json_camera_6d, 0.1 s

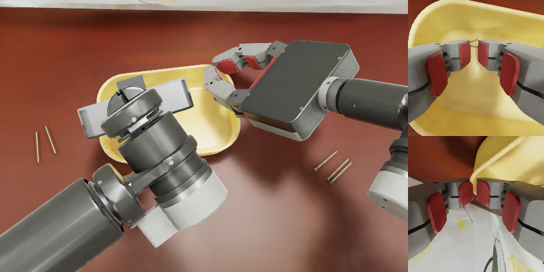R 19 -120 774, -57 -24 79, -63 74 -23, 9. L -119 -59 795, -13 -9 99, 96 -27 11, 20. Camera 769, 3 -27 -96
{"right": {"position": [0.019, -0.120, 0.774], "rotation": [0.532, 0.625, 0.572, -0.630, 0.743, -0.226], "gripper": 0.009}, "left": {"position": [-0.119, -0.059, 0.795], "rotation": [-0.256, -0.959, -0.124, 0.957, -0.270, 0.105], "gripper": 0.020}}

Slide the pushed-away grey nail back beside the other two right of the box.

{"right": {"position": [0.019, -0.120, 0.774], "rotation": [0.532, 0.624, 0.572, -0.630, 0.744, -0.225], "gripper": 0.009}, "left": {"position": [-0.119, -0.059, 0.795], "rotation": [-0.256, -0.959, -0.124, 0.957, -0.270, 0.105], "gripper": 0.020}}
